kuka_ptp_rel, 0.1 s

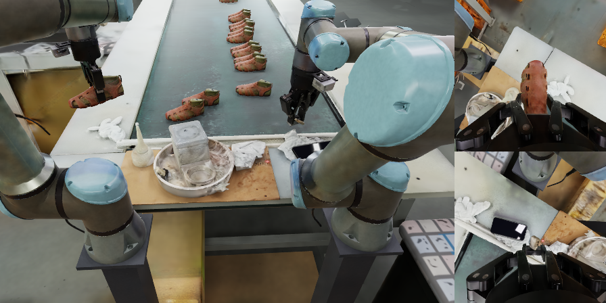R joints 88 -123 135 -107 -88 -31, 275 -186 176, 7 4 -100, -50 87 0, 36. L joints 86 -100 113 -97 -93 55, 385 413 211, -12 -4 -99, 84 52 -12, 60. Camera -535 59 690, 79 -4 -62, -5 -100 0

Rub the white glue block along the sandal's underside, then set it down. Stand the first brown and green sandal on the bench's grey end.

R: PTP_REL {A1 -3.32, A2 -3.22, A3 3.34, A4 -0.43, A5 0.12, A6 -3.31}
R: GRIP(0.3)
L: PTP_REL {A1 0.57, A2 -4.88, A3 4.93, A4 -2.36, A5 1.66, A6 0.69}
L: GRIP(18.7)
